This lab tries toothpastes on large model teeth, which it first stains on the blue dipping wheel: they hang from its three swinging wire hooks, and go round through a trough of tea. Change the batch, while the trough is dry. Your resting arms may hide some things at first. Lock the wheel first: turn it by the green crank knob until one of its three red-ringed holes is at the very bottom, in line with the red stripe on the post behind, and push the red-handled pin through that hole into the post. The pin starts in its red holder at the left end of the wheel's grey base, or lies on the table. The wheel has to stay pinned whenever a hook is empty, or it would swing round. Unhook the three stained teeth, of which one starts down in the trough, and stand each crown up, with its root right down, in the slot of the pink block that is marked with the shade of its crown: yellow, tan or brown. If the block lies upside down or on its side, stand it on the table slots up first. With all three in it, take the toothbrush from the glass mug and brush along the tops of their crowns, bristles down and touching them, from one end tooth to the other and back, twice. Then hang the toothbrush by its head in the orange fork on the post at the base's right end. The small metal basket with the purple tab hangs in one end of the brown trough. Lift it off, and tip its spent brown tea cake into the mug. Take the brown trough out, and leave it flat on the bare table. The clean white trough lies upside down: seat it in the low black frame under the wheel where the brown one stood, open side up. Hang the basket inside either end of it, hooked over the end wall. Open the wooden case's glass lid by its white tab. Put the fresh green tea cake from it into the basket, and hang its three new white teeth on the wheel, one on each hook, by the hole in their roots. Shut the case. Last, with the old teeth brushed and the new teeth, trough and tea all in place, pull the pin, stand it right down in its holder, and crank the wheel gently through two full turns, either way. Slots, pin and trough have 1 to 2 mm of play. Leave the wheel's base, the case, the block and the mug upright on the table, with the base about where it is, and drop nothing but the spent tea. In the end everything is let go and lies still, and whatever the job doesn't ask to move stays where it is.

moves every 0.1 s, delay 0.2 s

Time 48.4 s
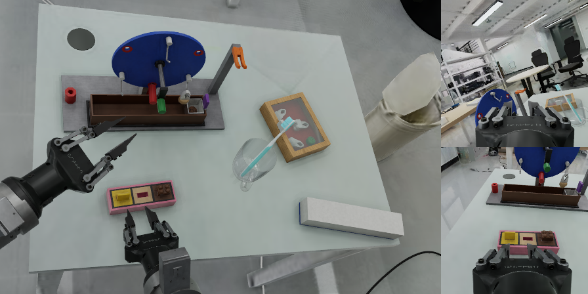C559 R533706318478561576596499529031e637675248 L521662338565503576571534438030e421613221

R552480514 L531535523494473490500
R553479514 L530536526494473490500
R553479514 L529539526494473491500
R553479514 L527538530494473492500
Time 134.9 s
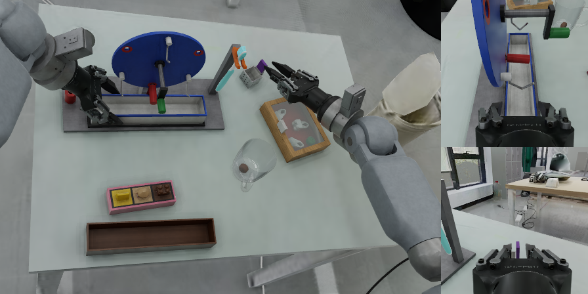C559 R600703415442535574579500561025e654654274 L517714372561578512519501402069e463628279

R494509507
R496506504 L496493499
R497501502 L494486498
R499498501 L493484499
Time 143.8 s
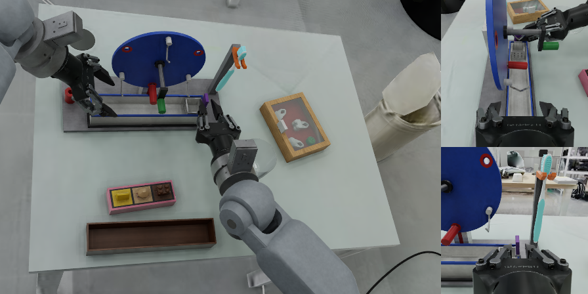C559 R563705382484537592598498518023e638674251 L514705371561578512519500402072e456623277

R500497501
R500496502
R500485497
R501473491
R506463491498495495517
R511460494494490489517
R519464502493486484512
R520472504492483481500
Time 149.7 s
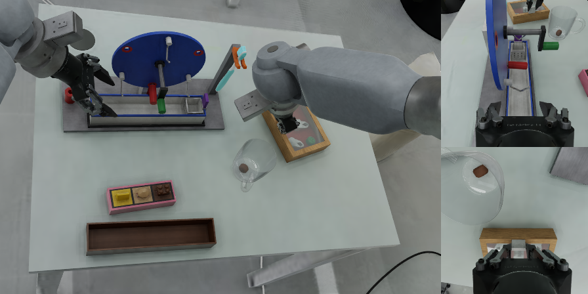C559 R607708380543588521456500590026e615580313 L514705371561578512519500402072e456623277

R500501499500500500505
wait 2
R501493501
R503486501
R505481502
R506479504
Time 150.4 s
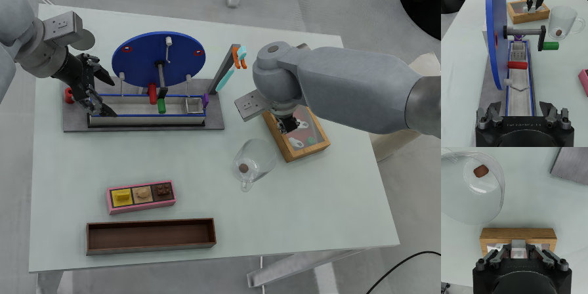C559 R607707380543588522456500590026e615579312 L514705371561578512519500402072e456623277

R508480504e515492497
R509480505e517493497
R509482505
R510481506
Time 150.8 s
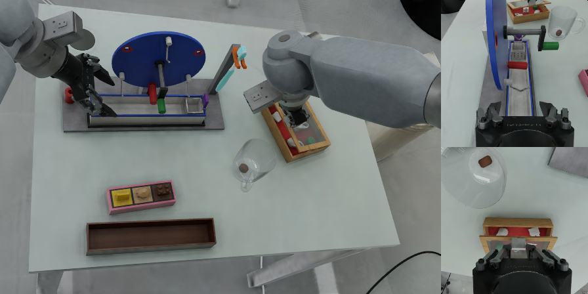C559 R609699381543588521455500590026e619574311 L514705371561578512519500402072e456623277

R511482506
R512482507
R508489505e509498498
R505494503e507501499
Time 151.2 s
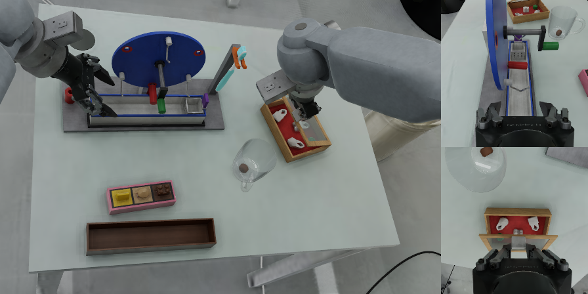C559 R612694383542588521456500590026e623572310 L514705371561578512519500402072e456623277

R500499501500501500516
R500499500500500500516
R500499501500500500512
hold
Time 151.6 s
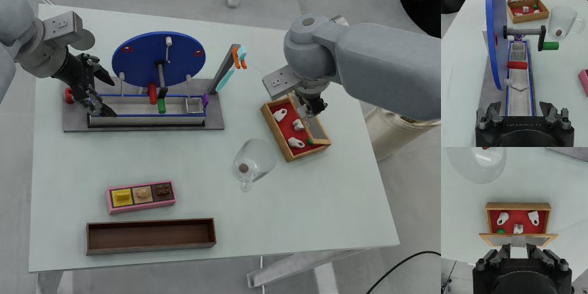C559 R614692384543588521456500590033e625571310 L514705371561578512519500402072e456623277

hold
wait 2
R490499495
R480499490
R476510488
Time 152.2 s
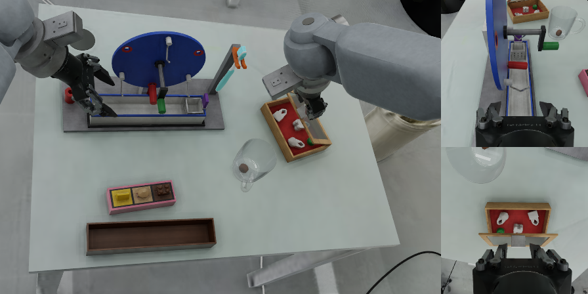C559 R614692384543588521456500590041e624571310 L514705371561578512519500402072e456623277

R479521490
R497524497e502521505
R512519505e511520503
R520498508499502502500
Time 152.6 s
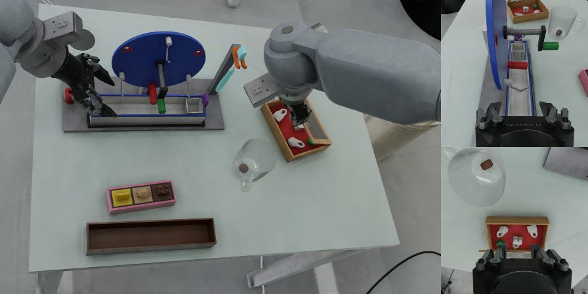C559 R606698380543588522455500589041e622574311 L514705371561578512519500402072e456623277

R518482507498501504500
R518473511499500506500
R520474512499501506500
R523479511498501505500
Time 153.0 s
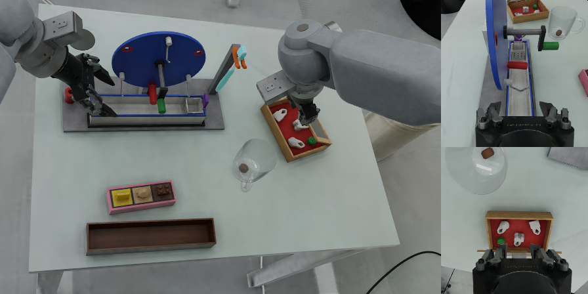C559 R612696383540590519455501589041e627575310 L514705371561578512519500402072e456623277

R525481512498501505500
R525485513498501505500e522501494
R522490511499501504500e518504496
R516495509499501503500
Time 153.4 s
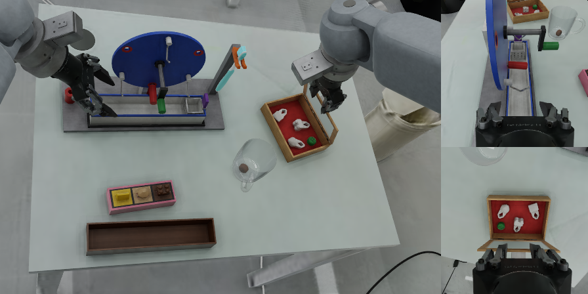C559 R622687388532593516455501589041e636572308 L514705371561578512519500402072e456623277

R512497505499501502500
R510498505500501502500
R509498504
R508499504499500502500
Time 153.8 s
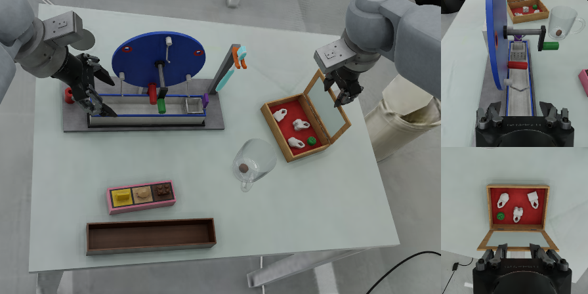C559 R627685390529595514456500590041e640573307 L514705371561578512519500402072e456623277

R508500504
R509499504
R508499503500501501500
R506500502
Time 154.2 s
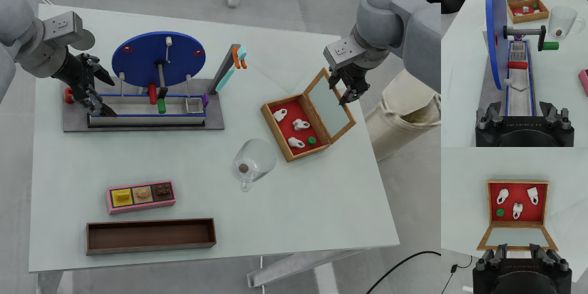C559 R630685392527595514455500589041e641573306 L514705371561578512519500402072e456623277

R504500501
hold
hold
hold
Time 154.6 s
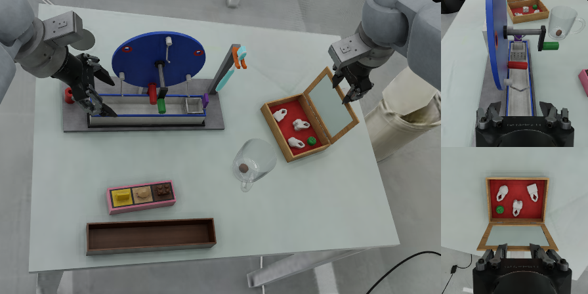C559 R631685392526595514456499590041e642573306 L514705371561578512519500402072e456623277

R497490496499501501491
R494480492499501501491
R492491477500506501494
R492511461500511501500
R494537465499519503500
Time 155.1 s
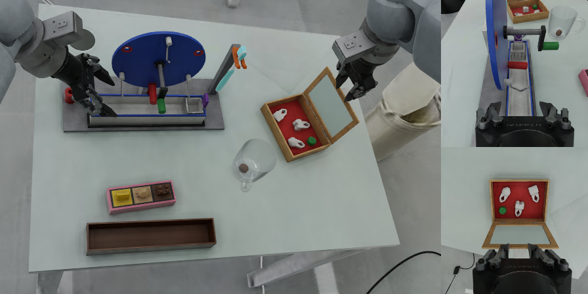C559 R631681390526596512459500591033e643572305 L514705371561578512519500402072e456623277

R497550481499526504500e502535508
R500554492499529503500
R501552496499529503500
R500540500500522502500
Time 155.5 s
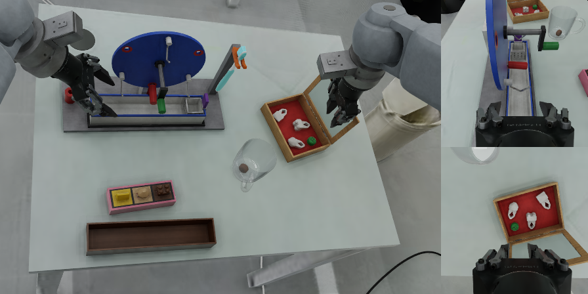C559 R630695379525597504488499599033e646577305 L514705371561578512519500402072e456623277

R500530500500516501500
R499514501500508501500
R499505501
hold
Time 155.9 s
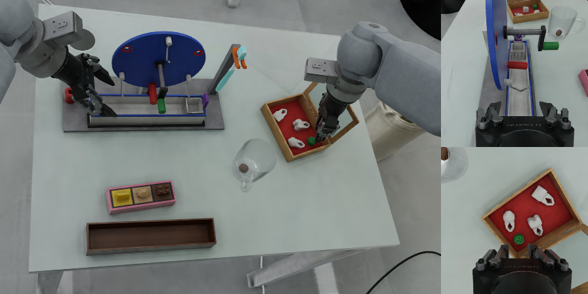C559 R631710378522597496518500598033e643590308 L514705371561578512519500402072e456623277

hold
hold
R500505501
R501509501
R501510499
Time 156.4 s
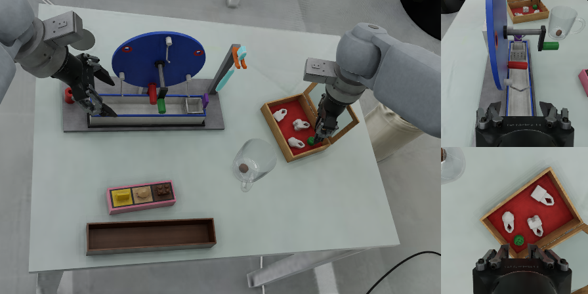C559 R631710379522598496518500598033e643592308 L513705371561578512519500402072e456623277

R500507500
R500506500
R500507500
R500508499e493500503
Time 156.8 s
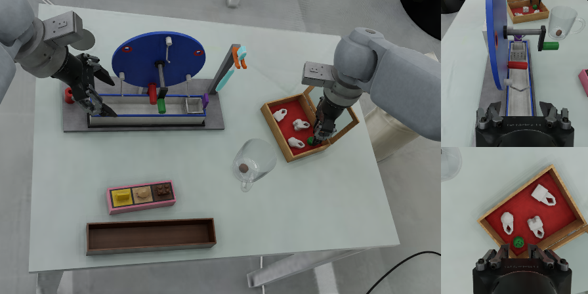C559 R631713379522598496518500598033e642594309 L513705371561578512519500402072e456623277

R500508500e492499503
R504504501
R503500501
hold
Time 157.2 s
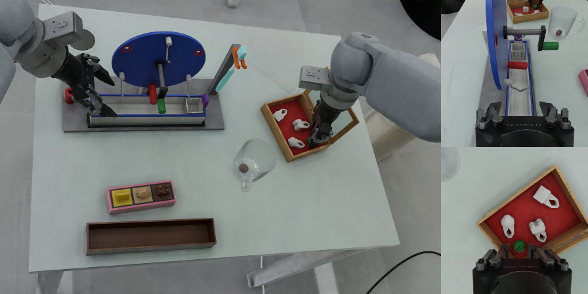C559 R631716378521598496518500598033e641594309 L513705371561578512519500402072e456623277

R501500500500500499476
R500501500500500499476
R500500499500500500483
R501500499500500500489
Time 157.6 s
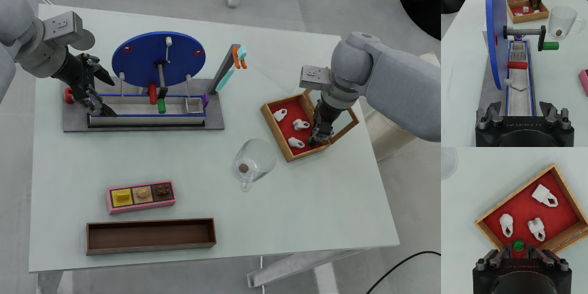C559 R631716379521598496518500598023e641594309 L513705371561578512519500402072e456623277

R501500499500500500489
R501500499500500500489
R501500499
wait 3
R500488500
R500475500
R501466495
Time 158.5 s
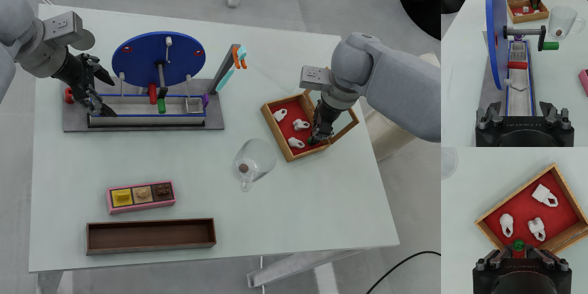C559 R631715378521598496518500598020e642592309 L513705371561578512519500402072e456623277

R503465488
R490469477501497500490
R478472472502495502490
R456484481503492504490e502474494
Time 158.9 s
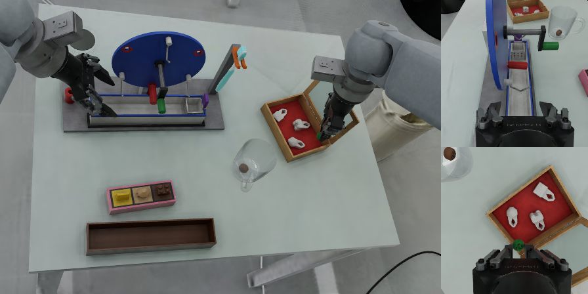C559 R631703375521598497518499598020e646584307 L513705371561578512519500402072e456623277

R443492496505491505490e486485503
R437496502506490504490
R437497503506490504490
R436497503505490505490
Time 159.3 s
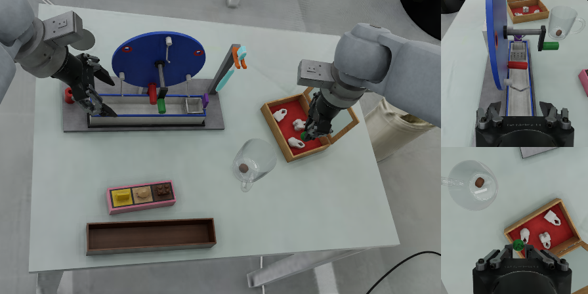C559 R611697371515599506507492599020e646575305 L513705371561578512519500402072e456623277

R436499502505491505490
R437498503506491505490e471495508
R436498502505490505490e468494508
R439497504506490504490
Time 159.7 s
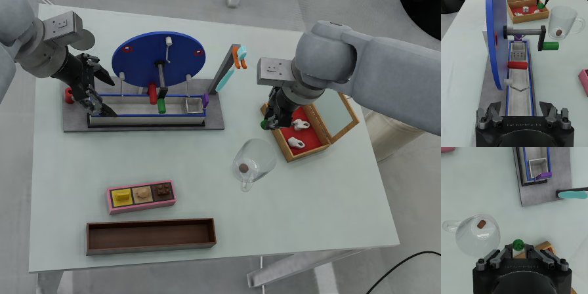C559 R589696372508599515497485599020e639576308 L513705371561578512519500402072e456623277

R439497505506491505490
R447506513505492504490
R456514523504494503490e462516508
R477519528502498501490e467518507
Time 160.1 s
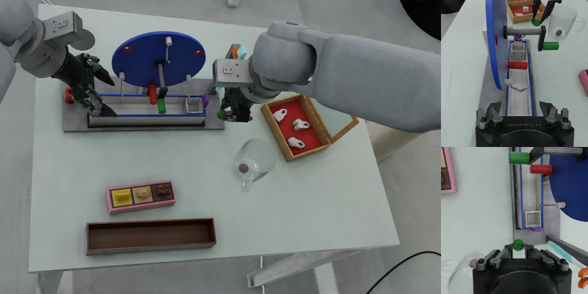C559 R561696375497597524484476596020e626577311 L513705371561578512519500402072e456623277

R492518527
R501511518
R501504507
hold
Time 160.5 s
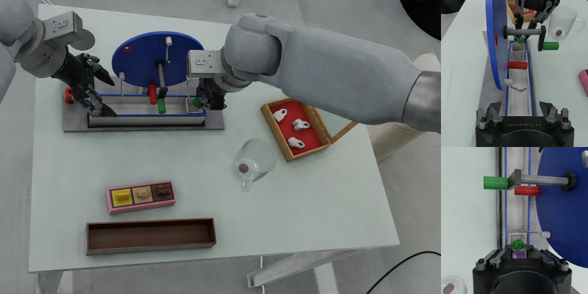C559 R555701383496597525482474595020e617582313 L513705371561578512519500402072e456623277

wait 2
R500503501
R500506501
R500506501
R500506501
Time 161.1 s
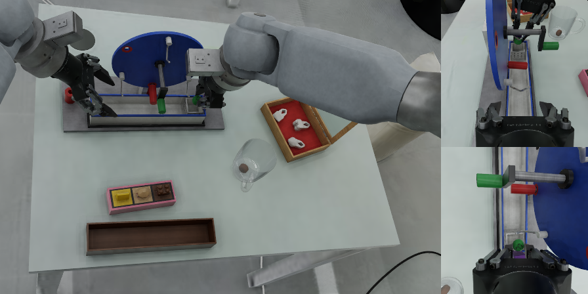C559 R555702384496597526482474595020e616584313 L513705371561578512519500402072e456623277

R499506501
R500505500
R500506500
R500506501
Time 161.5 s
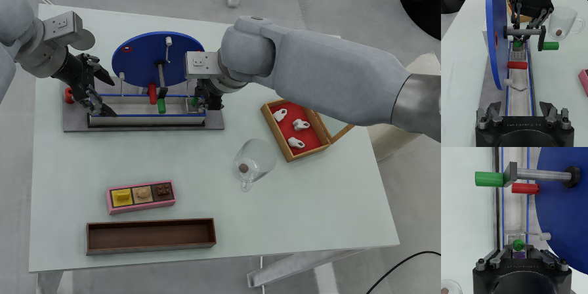C559 R555705384496597525482474595020e615585313 L513705371561578512519500402072e456623277

R500505500
R500505500
R501507501
R501506500
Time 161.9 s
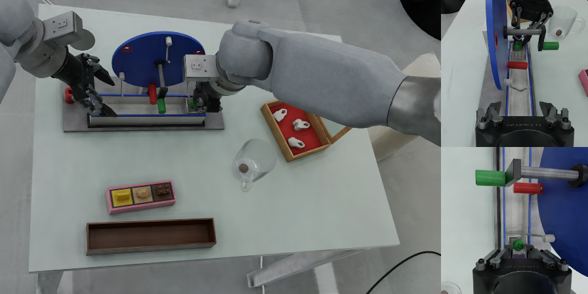C559 R555707384496597526482474595020e615587313 L513705371561578512519500402072e456623277

R500503500
hold
hold
hold
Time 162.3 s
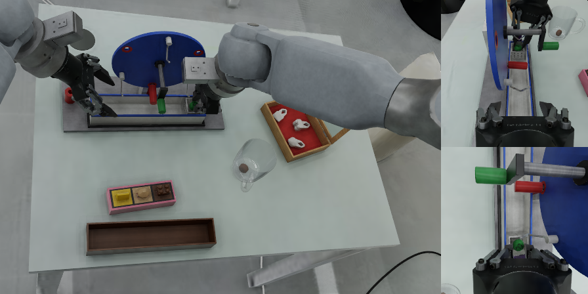C559 R555708384496597525482474595020e614588313 L513705371561578512519500402072e456623277

hold
R500500500500499500514
R501500500500499500506
hold
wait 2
